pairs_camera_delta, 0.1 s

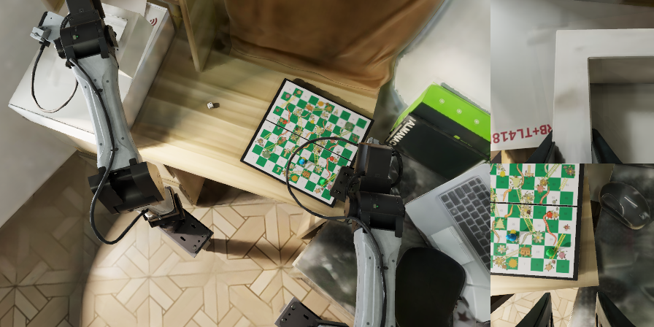R 233 41 924, 12 -14 98, 92 39 -6, 30. L -335 -232 913, -44 -12 89, 37 -93 5, 22. Camera 1170, 0 -25 -97

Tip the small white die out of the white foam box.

R: position x=-35 y=-9 z=+55 rotation rx=-3.5 ry=+0.3 rz=-1.4 grip=-1 | L: position x=-56 y=-16 z=+48 rotation rx=-5.9 ry=-13.1 rz=+0.3 grip=-22
